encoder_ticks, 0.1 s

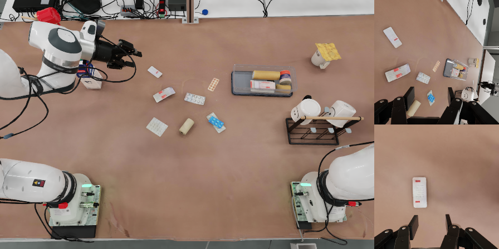R joints -8 27 -36 -119 26 139 91, 425 -929 95, 1 1 -100, -47 88 1, 51. L joints -10 -8 -11 -140 -74 139 21, 485 236 289, 20 -74 -64, 18 -61 77, 62. Camera -85 18 1038, 36 1 -93, 0 -100 -2
1952,2360,1636,693,2346,3630,3080,51,1937,1955,1921,455,1205,3625,2281,62

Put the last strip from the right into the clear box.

1916,2410,1647,754,2358,3611,3061,51,1937,1955,1921,455,1205,3625,2281,62
